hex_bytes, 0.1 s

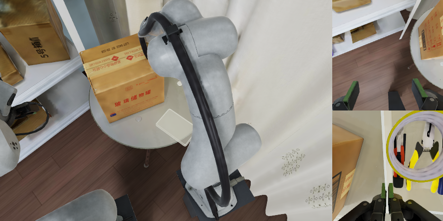R 2 1005 756, -11 98 -13, 63 17 75, 7. L -442 661 312, -20 88 42, 91 1 41, 91. Camera 1055, 0 89 45, 100 0 0

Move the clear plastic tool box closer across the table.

8027F07B8800800800FF4800800800800800800000
